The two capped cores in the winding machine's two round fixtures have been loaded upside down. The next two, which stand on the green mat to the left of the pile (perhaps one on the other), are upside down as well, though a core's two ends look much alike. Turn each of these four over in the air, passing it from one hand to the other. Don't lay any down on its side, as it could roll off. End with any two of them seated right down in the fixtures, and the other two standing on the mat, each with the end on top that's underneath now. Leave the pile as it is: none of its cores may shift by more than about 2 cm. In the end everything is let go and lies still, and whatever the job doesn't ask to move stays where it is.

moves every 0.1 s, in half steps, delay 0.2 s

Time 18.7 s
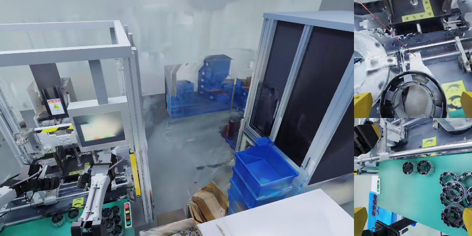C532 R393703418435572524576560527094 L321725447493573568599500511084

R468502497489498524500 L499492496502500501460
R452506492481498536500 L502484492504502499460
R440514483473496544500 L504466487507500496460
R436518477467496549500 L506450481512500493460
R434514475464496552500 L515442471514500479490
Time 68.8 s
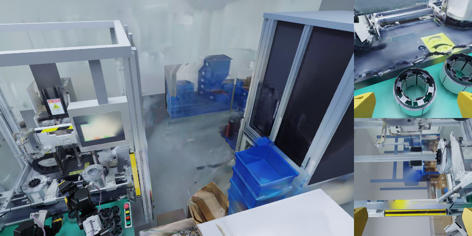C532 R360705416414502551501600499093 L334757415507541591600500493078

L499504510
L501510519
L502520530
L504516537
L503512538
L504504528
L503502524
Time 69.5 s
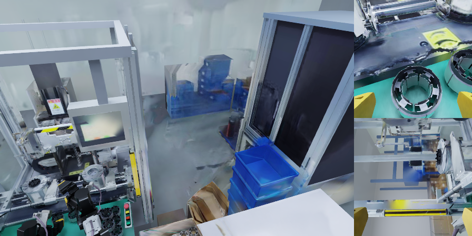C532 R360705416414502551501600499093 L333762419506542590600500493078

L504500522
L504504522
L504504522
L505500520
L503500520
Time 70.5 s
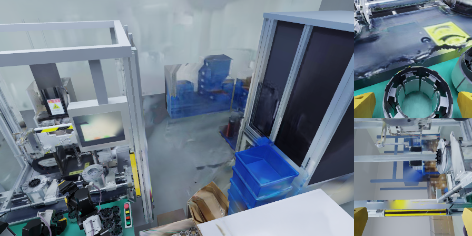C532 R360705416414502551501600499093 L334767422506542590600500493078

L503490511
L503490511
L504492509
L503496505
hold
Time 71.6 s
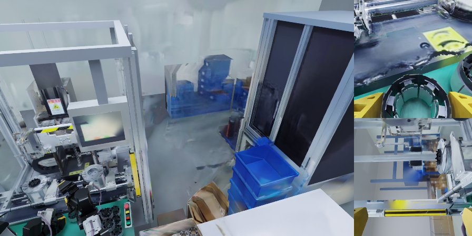C532 R360705416414502551501600499093 L334766424507541591600499493059

L500500500500500500460
L499490502
L499482504504500499490
L503456503510500495490
L504432499513498491490
L512402481515496477490
L519378462516494465490
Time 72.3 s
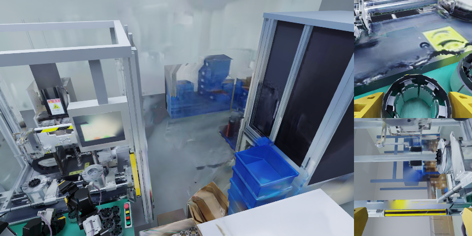C532 R360705416414502551501600499093 L334766423507542590600500493059

L526370441513492454490
L529374427509490446490
L523380434510488443490
L518384445512486439490
L513402468512484439490
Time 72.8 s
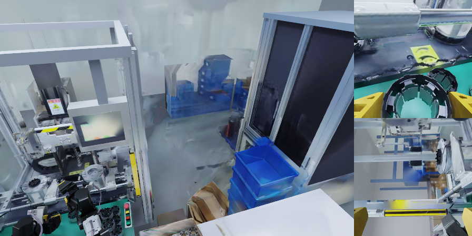C532 R360705416414502551501600499093 L339745412513539591597477496059

L510412488512484439490
L508412507512484439490
L508404515514486437490
L511388518518486437490
L512388516518488437490
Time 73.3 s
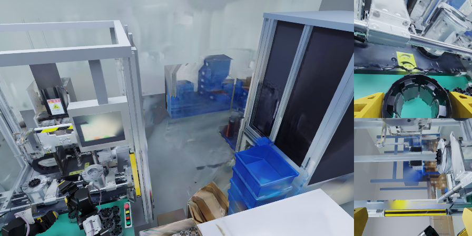C532 R360705416414502551501600499093 L340734409516534593585447504059

L510390515518488437490
L511392514518488437490
L511396514516488436490
L509400511516488438490
L507410512516488438490
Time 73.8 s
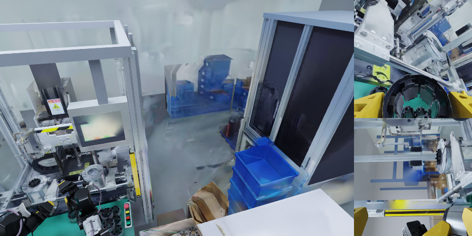C532 R360705416414502551501600499093 L342722412518523596561421508059

L504424514516488438490
L504432516516488438490
L506440516516488438490
L504442516515488440490
L504444516513488439490
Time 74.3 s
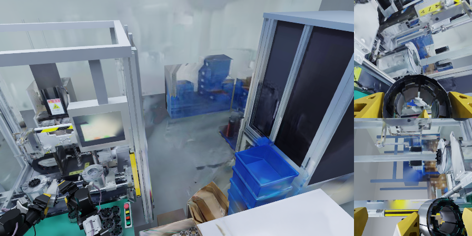C532 R360705416414502551501600499093 L343714415516513598531405507059

L501446511513490450490
L502446509514492458490
L501448504513494470490
L501452502512496481490
L502454501512498487490
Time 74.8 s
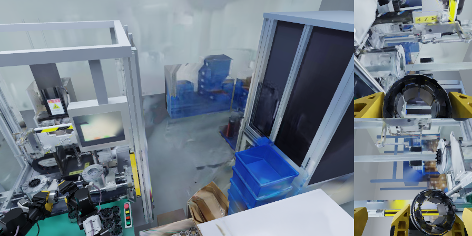C532 R360705416414502551501600499093 L343713418513508599506400507059

L504456499512498489490
L504456499511500491490
L504456501511500491490
L502462501510500493490
L501472498507500496490
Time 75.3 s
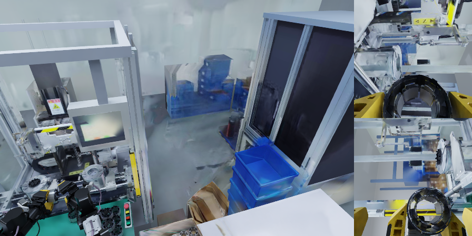C532 R360705416414502551501600499093 L343711418512506599502400506059

L499484496
L499490496
L499490496
L501494498
hold
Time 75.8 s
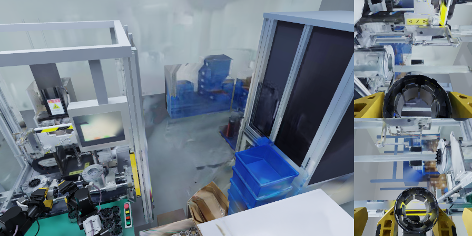C532 R360705416414502551501600499093 L343707418512502599500400502059

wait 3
R494500500
R489498503
R477498506
R473492507
R469486506
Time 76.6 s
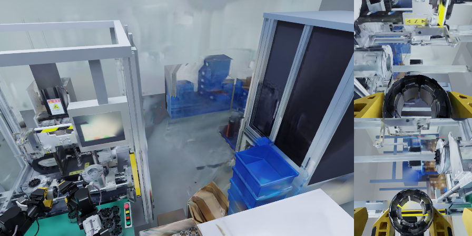C532 R359707417414504551502600497093 L343707418512502599500400502059

R472482502
R475484501
R478486498
R480486498
R482484499
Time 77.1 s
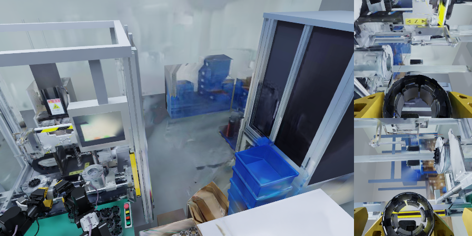C532 R354707418414504551503600497093 L343707418512502599500400502059

R482484497
R486484498
R490486499
R492486500
R492486498
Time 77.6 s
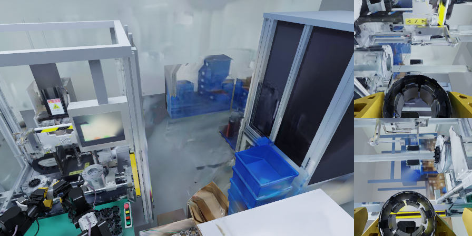C532 R353707417414504551503600497093 L343707418512502599500400502059

R492486498
R492486498
R494488498
R496494499
hold
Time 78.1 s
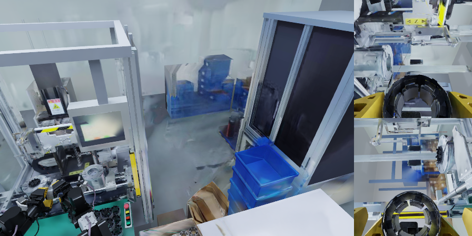C532 R352705417414503551502600498093 L343707418512502599500400502059

hold
hold
hold
R500500500500498500460
R500500500500498500460
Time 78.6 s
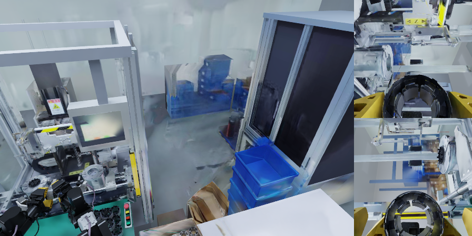C532 R352705417414502552502600498093 L343707418512502599500400502059

R500500500500498500460
R500498500500498500460
R500498500500498500460
R500500500500498500460
L500502500500500500520
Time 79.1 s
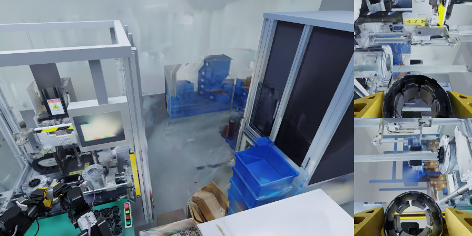C532 R352705417414502552502600498059 L343707418512502599500400502059

L500502500500500500520
L500502500500500500517
R501494498 L500514500
R501494498 L500514500
R501494498 L500514500
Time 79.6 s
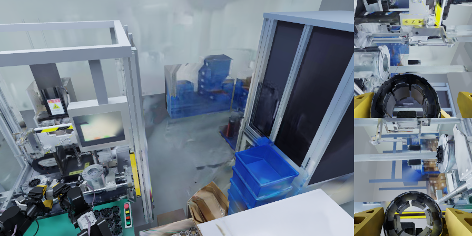C532 R351706417414503551502600498059 L343705418512500599500400500078

R510494501 L491514495
R518494503 L484514491
R528496512504500493490 L473518484495502509500
R536498521506502485490 L465522477495502517500
R529498536513506470490 L468528480495502532500
R519496543520508460490 L477530485494504544500
R506482543529504456490 L491550489487508552500
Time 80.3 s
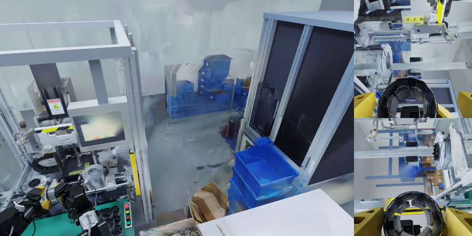C532 R354708419413512548511599495059 L340704415514500599504400499078

R501472548536502456490 L496562493485510558500
R501480552534502454490 L498558491487512559500
R503488553533504451490 L496558491487512561500
R503490555533504451490 L497560489487512561500
R503488555535504452490 L499560489487510561500
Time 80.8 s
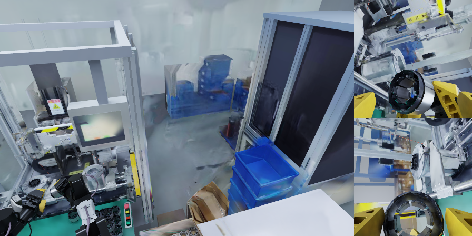C532 R353709425419534548541591505059 L340708414517509598536407502078

R501488554533504449490 L502566492487510561500
R501490552532504449490 L508572494487510561500
R500490552532502449490 L512580495487510561500
R500490550532502449490 L516594496484510562500
R509494557530502446490 L512602495482508563500
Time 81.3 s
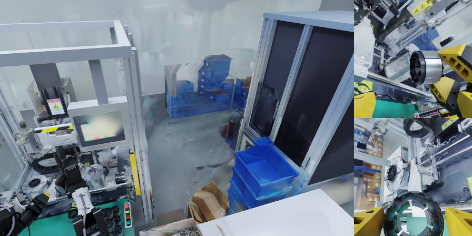C532 R353710435433551554568572516059 L342712413520517597565424500078

R515496563530502446490 L510604493482508563500
R525498572530502446490 L509600492482506563500
R532500578528502446490 L509602492482506563500
R537502580526502445490 L506604495484506564500
R541502581527502443490 L503608497484504562500
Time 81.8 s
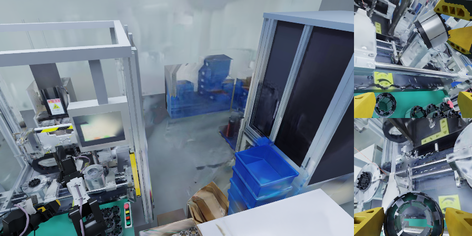C532 R354712445450563560586544525059 L347723413519528594587450497078

R547502580526504445490 L502614507485504558500
R552500580523504448490 L502620515484502554500
R546498563519506457490 L497608512485502544500
R547500560514506467490 L497602512485502537500
R549500554510506474490 L496592513489502532500
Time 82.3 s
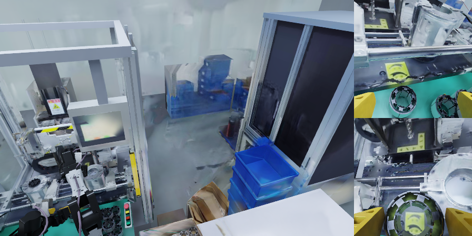C532 R359714458469568566594513531059 L352738417513537592598479494078

R550500552506506479490 L498592514487500532500
R544500542505506483490 L497576510488500526500
R539502536504504487490 L496552507492500521500
R535502531501504490490 L496534507496500515500
R533504528498504491490 L496530507496498513500
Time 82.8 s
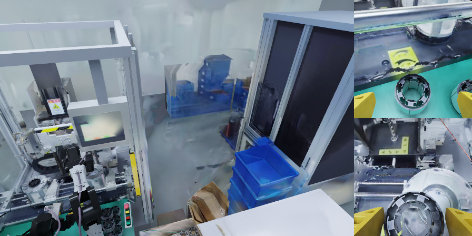C532 R364715466476569568595503531059 L353751420510542590599493493078

R530504525498504493490 L496532505495498511500
R525504522 L495532503493498508500
R521502521 L495530503493498508500
R518502518 L496526501496498507500
R518504516499502496490 L494524500496498507500
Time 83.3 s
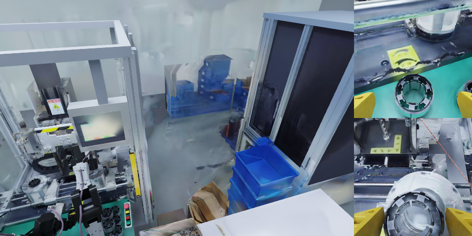C532 R369717469478571566595501530059 L353753422508542590600497492078

R520506516495502494490 L494524498494498507500
R518504516 L492524498494498507500
R515502513 L492524498494498507500
R512498510 L493524496494498507500
R510498507 L493520496494498505500
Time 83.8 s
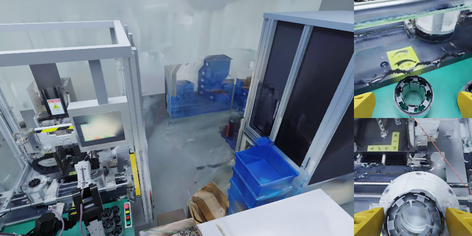C532 R370718471479573564595501530059 L353753422508542590600498492078

R510498507 L495512496
R510498507 L497510497
R510498507 L497508497
R511500505 L499506498
R509502505
